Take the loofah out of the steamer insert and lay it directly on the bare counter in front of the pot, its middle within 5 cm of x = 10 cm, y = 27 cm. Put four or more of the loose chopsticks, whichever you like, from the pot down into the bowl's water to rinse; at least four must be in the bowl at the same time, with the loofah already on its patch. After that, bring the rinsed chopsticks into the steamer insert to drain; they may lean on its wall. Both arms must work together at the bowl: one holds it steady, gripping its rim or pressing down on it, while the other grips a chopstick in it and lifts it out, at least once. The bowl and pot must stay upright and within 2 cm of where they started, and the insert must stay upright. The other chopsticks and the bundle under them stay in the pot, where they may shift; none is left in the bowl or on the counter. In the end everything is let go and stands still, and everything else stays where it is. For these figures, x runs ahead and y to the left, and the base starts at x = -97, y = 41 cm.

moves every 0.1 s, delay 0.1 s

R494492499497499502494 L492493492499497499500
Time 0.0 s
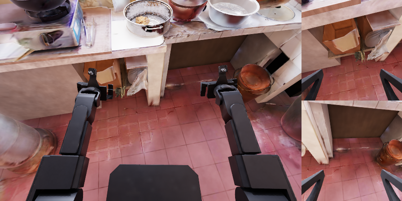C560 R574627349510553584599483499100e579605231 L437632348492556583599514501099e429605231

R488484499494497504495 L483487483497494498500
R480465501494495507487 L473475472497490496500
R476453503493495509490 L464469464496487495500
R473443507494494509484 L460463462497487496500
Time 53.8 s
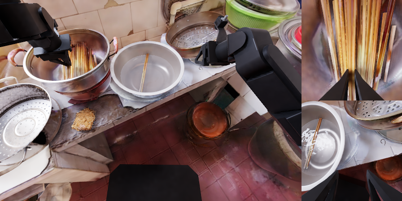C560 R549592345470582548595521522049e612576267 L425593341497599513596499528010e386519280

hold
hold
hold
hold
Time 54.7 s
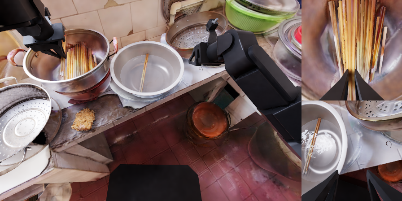C560 R543597349470583547595522521049e607578271 L425582341496599513596500528010e385513279

R485522516497501499500 L517473503501503500500
R487520514 L529481504501506500500
R489520510 L537487504500508500500
R493518509 L543492505501509500500
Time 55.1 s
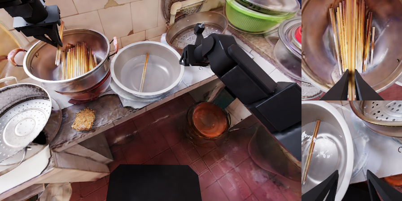C560 R537604355470584546595523520049e601578276 L430572341497599514597500526010e387507280

R494517509 L542498506501507500500
R494517508 L545501505500508500500
R494512505 L531502503500506500500
R495506502 L531503502500505499500
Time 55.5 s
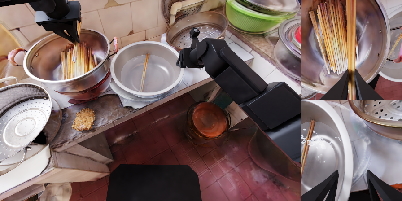C560 R536610358471584546595523520049e598579277 L444570343496599515599501517010e394506288

R497502501 L534504502500505499500
R497501501 L546503504499508499500
R497500501 L534505501499506499500
R497500501 L530505502499504499500
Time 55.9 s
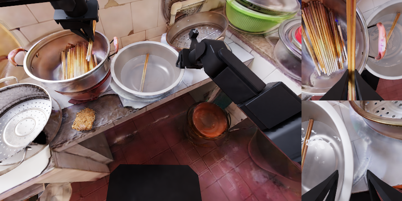C560 R536611358471584546595523519049e598580277 L456570344497598517600502510010e401506294

R498500501 L533506502499504498500
L545506504499507498500
L532506503498504498500
R500500500500500500495 L528507504498503499500
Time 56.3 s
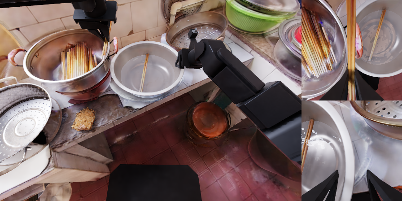C560 R535611359471584545595523520049e597580278 L468570345498598518600501502010e409506300

R500500500500500500495 L532509505499504499500
R500500500500500500494 L543510504499506499500
R500500500500500500494 L531509501498504499500
R500500500500500500494 L526513503499504499500
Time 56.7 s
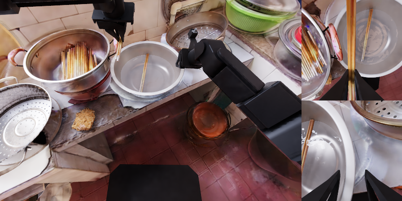C560 R535611359471584545595523520042e597580278 L479571346499598518600502496010e418507305

R500500500500500500494 L529518505499505499500
R500500500500500500494 L539523504498506499500
R500500500500500500494 L528517501498504499500
R501500500500500500494 L519522502
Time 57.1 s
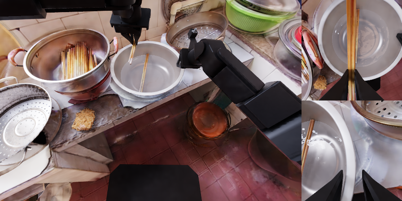C560 R535611359470584545595523520032e597580278 L490575347501598518599501488010e426511308

R502500500500500500494 L517531504
R503500500500500500494 L524541501
R503501500500500500494 L523543497
R502501500500501500494 L514542499
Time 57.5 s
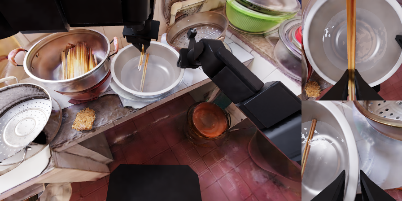C560 R534610359470584545595523521024e597580278 L496585348501598519599501488010e432518311

R501501499500501500494 L507544499
R501501499500500500495 L506531498
R500501499500500500495 L508531497
R500501499500500500507 L508533500
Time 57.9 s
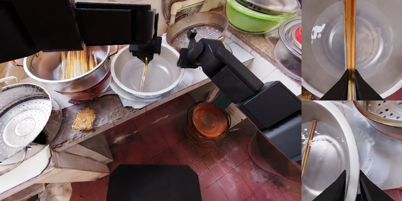C560 R534610359470584546595523520022e597580278 L498597349501598519599501488010e435527311

L507540497
L506532495e507530497
L506525497e506525497
L507523496498499498500
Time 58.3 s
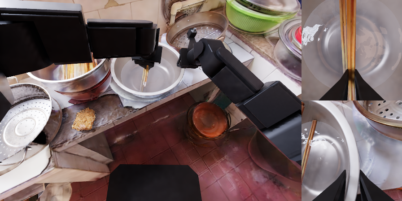C560 R534610359470584546595523520022e597580278 L498607349500598519599502487010e437535311

L507521497
L507517497
L506515498
L506514498
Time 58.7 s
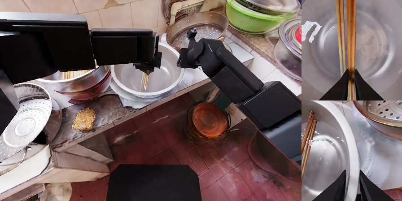C560 R534610359470584546595523520022e597580278 L498613349501598519599502487010e437539310

L506515497
L506515497
L506514498
L505512498
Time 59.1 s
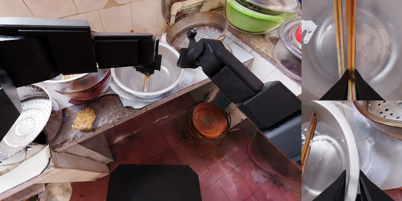C560 R534610359470584546595523520022e597580278 L499616349501598519599502487010e438541310

L505509498
L505507498
L505506498498499499518
L505506498498499499518
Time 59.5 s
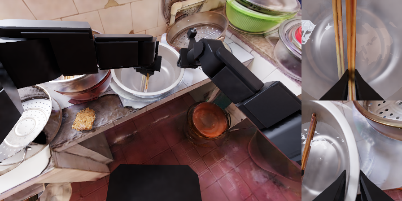C560 R534610359470584546595523520022e597580278 L499617349501598518599502488013e438542310

L505504498499499499512
L503503498
L502502498
hold
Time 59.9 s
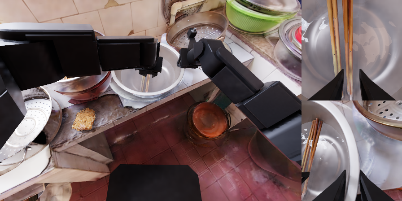C560 R534610359470584546595523520022e597580278 L500618348501598517599501488026e439543310

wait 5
L499501510500500500495
L498502520500500500495
L496501524
L496499523
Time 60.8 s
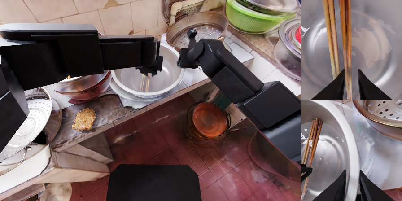C560 R534610359470584546595523520022e597580278 L500620352502599517599500487022e441543310

L498505517
L499510512
L498509506
L497508501
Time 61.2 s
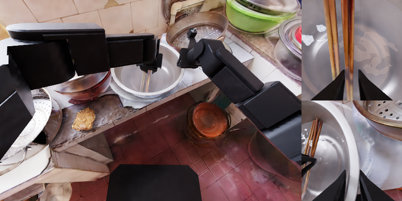C560 R534610359470584546595523520022e597580278 L501622357502598517599500488022e444544310

L498503501500500501495
L499500502501500501495
L499500501501501500494
L499499501500501500494
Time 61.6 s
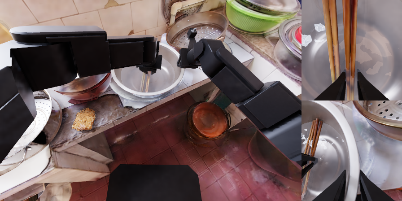C560 R534610359470584546595523520022e597580278 L500624357502599517599500489017e445545310

L498500500500500501494
L497500501501500501495
L499499501501501500495
L499499501500500500495
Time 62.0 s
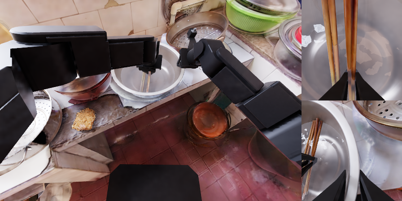C560 R534610359470584546595523520022e597580278 L500624357502599517599500488010e445545310

L499499501500500500495
L500499500500500500507
hold
L500488500
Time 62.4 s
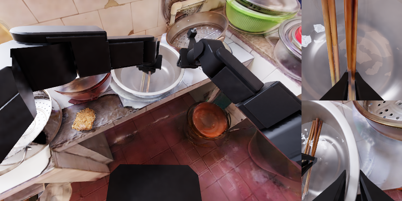C560 R534610359470584546595523520022e597580278 L500624357502599517599500488010e445544310

L500476501
L501469501
L501467504
L499480502
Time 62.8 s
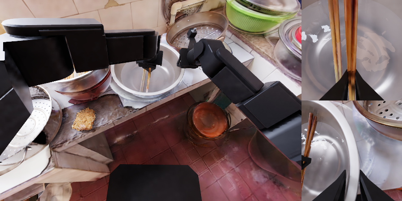C560 R534610359470584546595523520022e597580278 L500617357501599517599501489010e444541311

L499490501e495499499
L499497499
L500498499
L500503496
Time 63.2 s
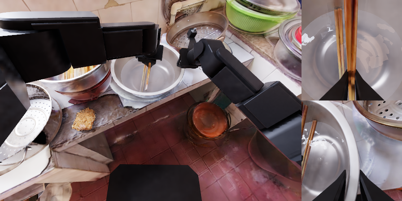C560 R534610359470584546595523520022e597580278 L500612359501598519599502488010e443539311

L499503496
L499502498
hold
hold
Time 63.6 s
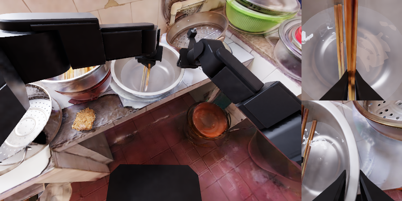C560 R534610359470584546595523520022e597580278 L500613358501598517599501488010e442539311

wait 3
L500487499
L499474499
L499452501500500500500
L499434506501499500500
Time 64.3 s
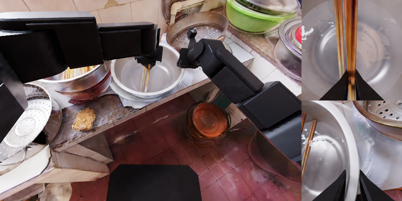C560 R534610359470584546595523520022e597580278 L500610355501599514599501489010e441537311

L500427507502500500500
L499432503501500500500
L488439497501498500500
L478442493501497500500
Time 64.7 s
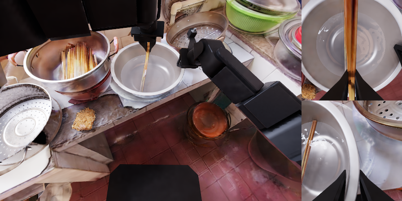C560 R534610359470584546595523520022e597580278 L498586355501599512600500491010e437521312

L470460490502497500500
L469475488503496500500
L470487483501496500500
L482491489e483484492
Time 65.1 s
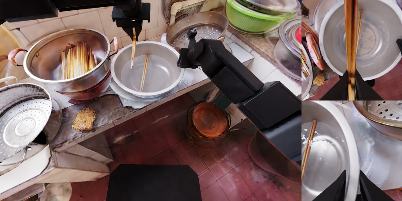C560 R534610359470584546595523520022e597580278 L486574350500599512600501499010e426512309

L481491491501499500500e482484491
L472490491503498502500
L463496485502496502500
L474498490501497501500
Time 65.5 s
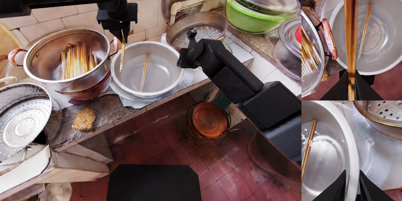C560 R534610359470584546595523520022e597580278 L478572345501599512600499503010e418510305

L479499489501498501500
L475499486501498501500
L465499483500497501500e471493480
L474499490500496501500
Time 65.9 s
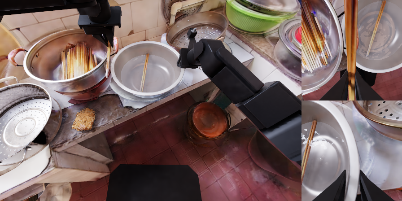C560 R534610359470584546595523520022e597580278 L467572340500599512600499507010e408509300

L477498489501497501500
L475496488502498501500
L464497484501496501500
L475497491501497501500
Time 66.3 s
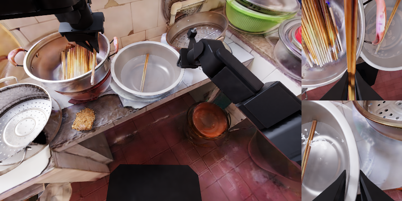C560 R534610359470583546595523520022e597580278 L456573334499599511599499512010e399509293

L478497490501498501500
L474498488501497501500
L463498484501495501500
L473498490501497501500
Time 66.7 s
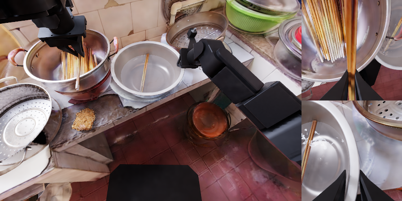C560 R534610359470583546595523520022e597580278 L446573329499599512599499517010e391509285

L477499490501498501500
L474498488501497501500
L464499484501495501500
L474499490501497502500
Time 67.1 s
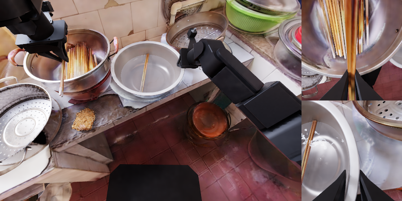C560 R534610359470583546595523520022e597580278 L435573324498599512598499522010e383509276

L478498490501498501500
L475497488501498501500
L462497484501494501500
L473498490500496501500
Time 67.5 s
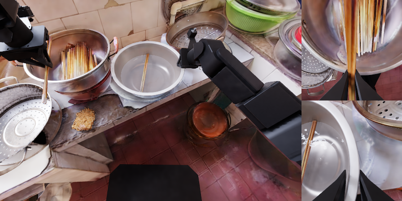C560 R534610359470583546595523520022e597580278 L425574319497599512597499526010e377509265

L477498491501497501500
L474497490501497501500
L463498484501494501500
L474498490501496501500
